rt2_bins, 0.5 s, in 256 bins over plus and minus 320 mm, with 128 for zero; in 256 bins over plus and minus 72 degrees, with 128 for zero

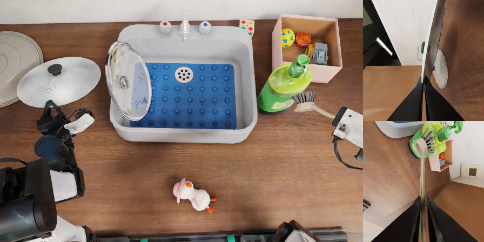R 232 -383 291, 57 -13 -81, 72 -39 57, 14. L 378 359 140, 94 34 -8, -7 -2 -100, 3. Camera 31 16 894, 36 -2 -93, -3 -100 1

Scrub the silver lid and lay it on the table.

0 130 127 128 126 122 127 255 122 127 121 125 144 118 207
